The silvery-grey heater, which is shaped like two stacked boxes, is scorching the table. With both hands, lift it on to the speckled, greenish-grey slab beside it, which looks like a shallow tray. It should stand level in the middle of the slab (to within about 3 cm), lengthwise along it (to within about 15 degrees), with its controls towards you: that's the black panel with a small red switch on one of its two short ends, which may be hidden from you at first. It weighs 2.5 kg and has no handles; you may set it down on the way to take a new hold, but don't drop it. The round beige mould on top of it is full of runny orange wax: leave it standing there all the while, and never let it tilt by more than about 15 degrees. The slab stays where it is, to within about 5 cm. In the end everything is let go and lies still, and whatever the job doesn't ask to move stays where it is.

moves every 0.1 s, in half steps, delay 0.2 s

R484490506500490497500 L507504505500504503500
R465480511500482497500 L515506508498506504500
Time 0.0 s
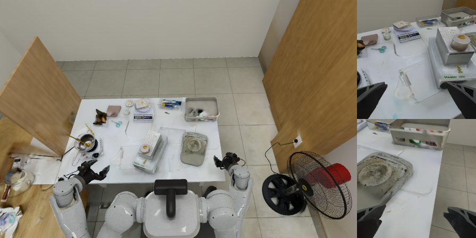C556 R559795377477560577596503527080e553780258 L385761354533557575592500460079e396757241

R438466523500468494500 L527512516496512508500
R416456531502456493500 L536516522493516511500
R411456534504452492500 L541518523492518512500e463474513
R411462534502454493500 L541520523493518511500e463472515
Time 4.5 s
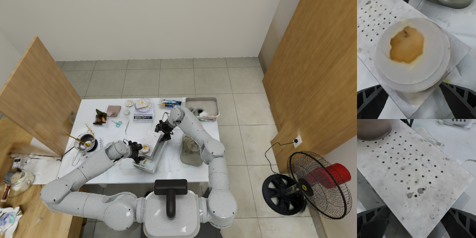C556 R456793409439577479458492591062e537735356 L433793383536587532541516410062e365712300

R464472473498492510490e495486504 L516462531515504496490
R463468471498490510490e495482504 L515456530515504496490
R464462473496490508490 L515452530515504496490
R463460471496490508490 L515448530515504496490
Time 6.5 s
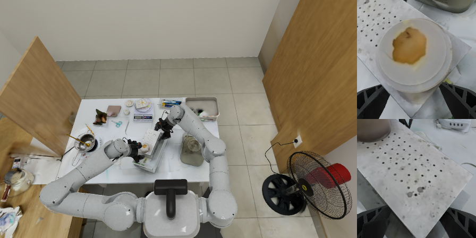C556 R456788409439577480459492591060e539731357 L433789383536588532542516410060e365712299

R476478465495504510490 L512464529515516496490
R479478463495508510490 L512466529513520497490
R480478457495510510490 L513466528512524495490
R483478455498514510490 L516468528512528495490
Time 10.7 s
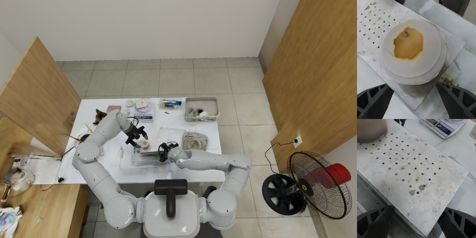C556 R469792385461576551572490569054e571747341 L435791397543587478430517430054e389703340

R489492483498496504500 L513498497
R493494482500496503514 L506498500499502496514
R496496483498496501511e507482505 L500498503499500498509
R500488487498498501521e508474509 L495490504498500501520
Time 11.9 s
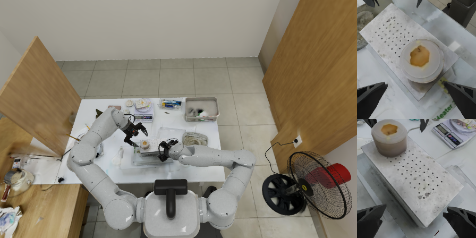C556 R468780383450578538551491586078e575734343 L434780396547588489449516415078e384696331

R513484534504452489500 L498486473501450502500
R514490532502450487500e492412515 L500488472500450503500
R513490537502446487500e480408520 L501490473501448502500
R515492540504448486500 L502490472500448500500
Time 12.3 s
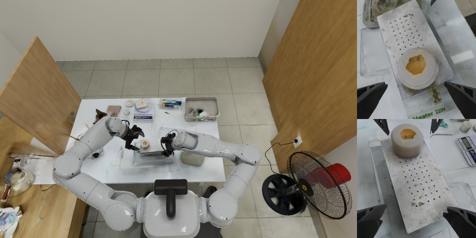C556 R468778386444580521521489597078e576722345 L433778392546589505481515403078e375695319

R514494538502452487500 L502494472500450500500
R509498532504452489500 L502496475501450502500e469546442
R507500533504450489500 L502498472501450502500e473552447
R507506530501450489500 L506498474502450499500
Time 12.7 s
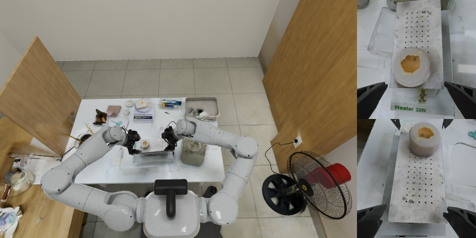C556 R470777392446584500480487597078e568710350 L431778387538590522521515403078e369700306

R507508533502452490500e432506528 L505500475503448500500
R506510532502452490500e428514527 L502504475501448502500
R499512527501452492500 L504508471500452503500
R498510520499466493500 L503508479501466502500
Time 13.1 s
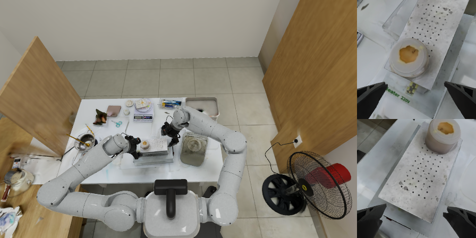C556 R472778397456588482444489582078e556708354 L431779383525590536557517420078e365708299

R499510514499480496500 L503506485500478500500
R501508507500490497500 L502502493500490500500
R500506503
R500504500
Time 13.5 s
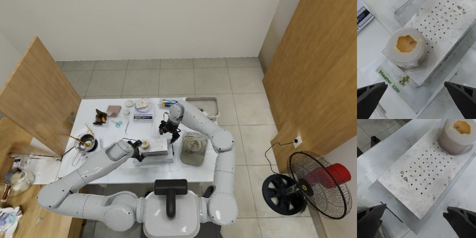C556 R472779400463589474429491570078e546710357 L431780380517590540571517432078e365711298

hold
R502504499
R503504500
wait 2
R495522507500494500500 L510520502504494502500
R490542516500488500500 L517540504507490505500
R487554503499490498500 L517556501503492503500
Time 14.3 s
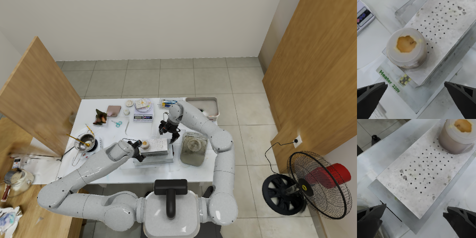C556 R472781401464590474428491569078e544711357 L431780381516589543572519434078e365710300

R485554489499494498500 L512556505503494503500
R489542483 L508546506e519470547
R490530485 L508536506e519472541
R493518488498500501491 L501518510498498501491
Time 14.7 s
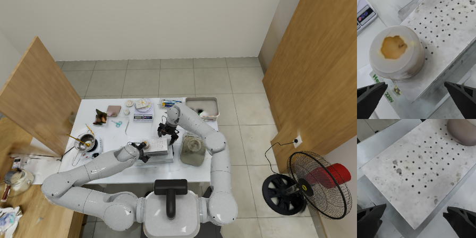C556 R469790401466590472424492565078e539716358 L435790382512588546575522438078e368706307

R494510490498500501491 L501510507498498501491
R495504494500500500485e497486500 L502504506500500500485
R493502495500500500490e494482500 L502500506500500500490
R492494496501498502488 L506494508502500499488
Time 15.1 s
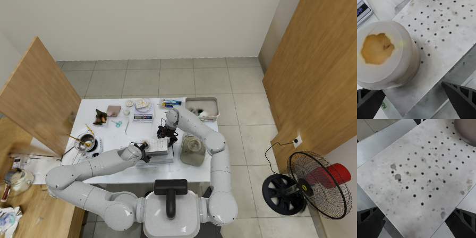C556 R467793398465589471424492565066e539717358 L436793384511588546575523438065e370702312

R482488494501498504491 L512488508503502497491
R475484492500498506487 L515484511505502496486
R470480489499498508487 L520478514506502495486
R466478487498498510484 L523476518508502494482
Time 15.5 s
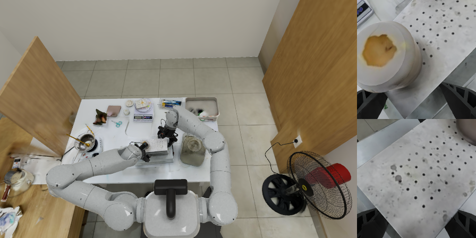C556 R468793399466590471424492565061e538715358 L436793384511589545575523438062e370702313

R460474487499496511484 L524472519509502492483
R459474485498496513482 L524470519509504492481
R457472484498496513490 L525468521509504492490
R456466485498496513490e489480499 L524464519510502494490e503486497
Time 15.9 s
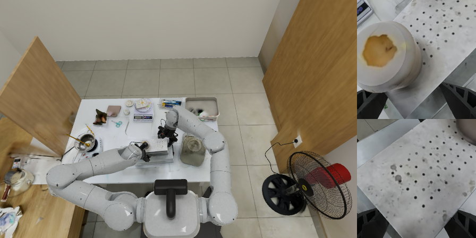C556 R468793399467590471424492565061e538714358 L436793384511589545575522438062e370701313

R456462485498498513490e489476499 L522458520510502494490
R457460486499498511490 L521456522510504494490
R456460485499498511490 L521456519510504494490
R456460482498496513490 L523456518509502492490
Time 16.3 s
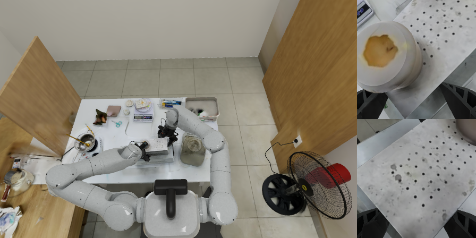C556 R468791399467590472424492565060e538712358 L436791384511589545575522438061e370701313

R459460482498496513490 L524456516509502492490
R457466484498498513490 L524462519510504494490
R456470485498498513490 L522466520510504494490
R457472484496498514490 L522468520510502494490
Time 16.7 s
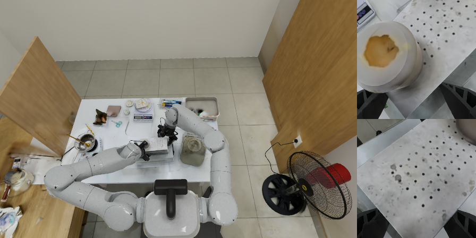C556 R468788399467590472424492564060e538711358 L436788384511589545575522438061e370700312

R457474484496498514490 L522468520510502494490
R456474485496498514490 L522470520510504494490
R456474485496498514490 L522470520510504494490
R455474483498498513490 L522470520510502494490
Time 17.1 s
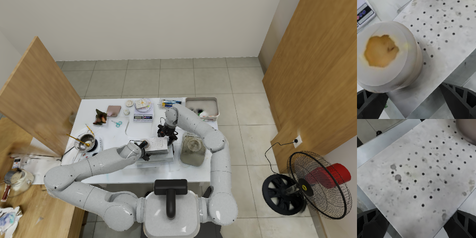C556 R468788399467590472424493564060e538711358 L436788384511589545575522438061e370700311

R455476483498498513490 L521470519510502494490
R455476483498496513490 L522470520510504494490
R455474483498496513490 L522470520510504494490
R460464484498500513490 L524460519510504494490
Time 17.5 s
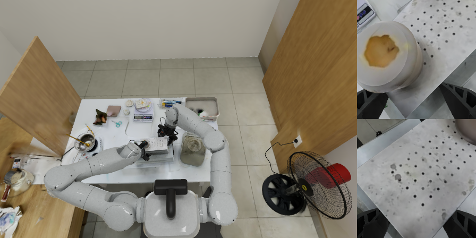C556 R468788399467590472424493565059e539710358 L436788384511589545575522438060e370700311

R465454483498502513490 L524450519510506494490
R472444482499506514490 L531442524510512494490
R476442484499508514490 L533440527510516494490
R485452482500514513490 L540450529510520494490
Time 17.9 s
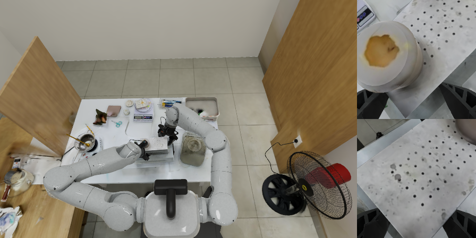C556 R470785398467590472426493567059e542708357 L437785384512589544573522436060e370699311

R489464481500518513490 L544462528510522494490e515468511
R496470477499520511490 L554470527509528492490e518464519
R501472476499522511490 L559474526508532491490
R502470477500524513490 L562474527508532491490
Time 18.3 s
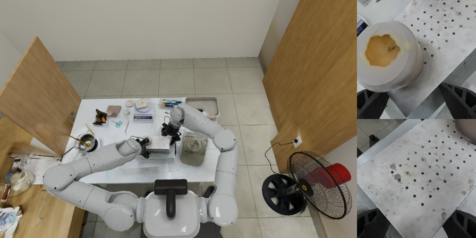C556 R475783396463590478436493577058e552704355 L441782387518589542563523426059e372696313

R503470476500524513490 L565476524505534490490
R503470479502526512490 L566474523505534490490
R503468482503524510490 L568474521506534492490
R504468483503524510490 L571474519505534490490
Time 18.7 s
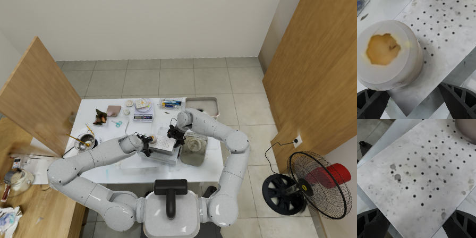C556 R483783393459590486454493588058e564702350 L447782391526589537547522414058e376691318

R504470483503524510490 L572474517505536490490
R504470486505524512490 L574476516504536489490
R505470490506524510490e549508469 L575476515504536489490
R505470490505524509490e547512468 L576476512502534490490
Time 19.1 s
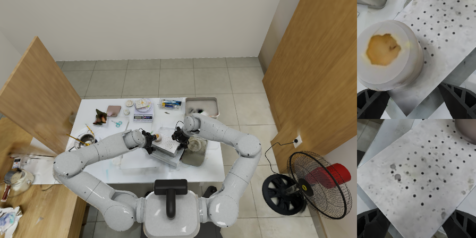C556 R490783390457590495473492596058e575702344 L454782395534589531528522407057e382688325

R502470493506524510490 L574476511504536492490
R503470495506526510490 L576476509504536492490
R505470496508526509490 L579476507501536492490
R504470499509524508490 L580478505499536490490
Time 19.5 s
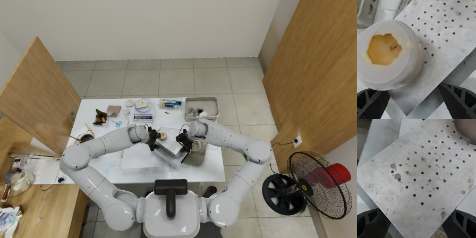C556 R496783386456590504493492599057e584704338 L462782398539589524509522403057e388686332

R505470503509524508490 L580478505501536489490
R504468505509524508490 L581478503501536492490
R505468506509526508490 L581478500501536492490
R505468509511526509490 L581478500499536490490e540514535
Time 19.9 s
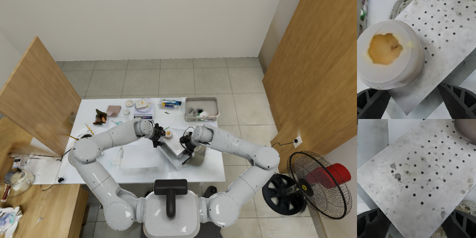C556 R501783383458590513513492599057e590707332 L471782402543589515490522403056e396687339

R506470510512526508490 L582480498498536491490
R507470515512526505490 L584482497498536491490
R507470518512526505490 L583480496499536490490
R508470519514526507490 L581480494498536491490
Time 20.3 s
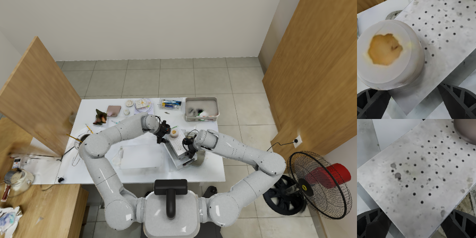C556 R506782381462590521534492594056e595710326 L480782406545589506470522407056e405689345

R510470521514528507490e512492480 L583482493498536491490
R512470524512530505490e509486482 L584484492498536491490
R512468527514528504490 L582484491498536491490
R513468531515530506490 L582482491498536491490
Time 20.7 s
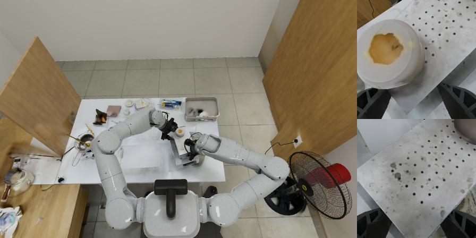C556 R510783378467590528552493585055e598711322 L489782408546589497451522415055e416693351

R515468530515530506490 L580484490496536493490
R516468531514530504490 L580486490496534493490
R517468535515532503490e500482494 L579488491496534493490
R515468537515530503490e499478498 L572488489498530494490
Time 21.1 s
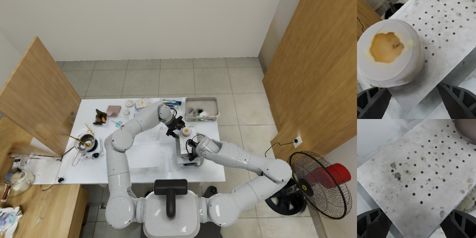C556 R514783377473590534568493573055e599711320 L500782410544589487435522427054e428699356

R517468538516526500490 L568490490498526491490
R514472538516520500490 L558494488496522493490
R512476539516518500490 L551498486496518493490e563528497
R511478538514514501490 L544500484498514494490e549518496
